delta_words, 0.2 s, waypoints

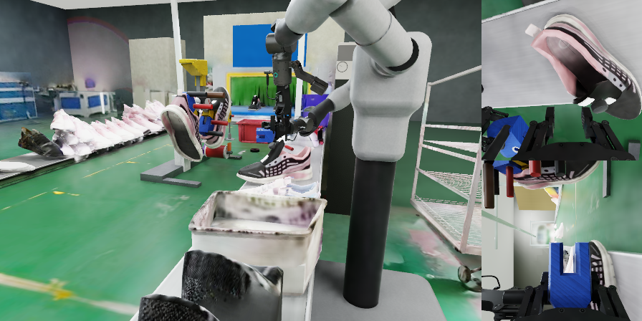R 106 207 1222, -68 7 -73, 2 100 8, 44. L 146 147 1040, 10 97 21, -49 24 -84, 32. Camera 328, 0 25 97, 100 -1 0

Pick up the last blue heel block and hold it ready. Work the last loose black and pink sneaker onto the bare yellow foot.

R right 0 close 44 L left 8 up 9 away 9 tipaway 5 cw 12 tipleft 4 open 1
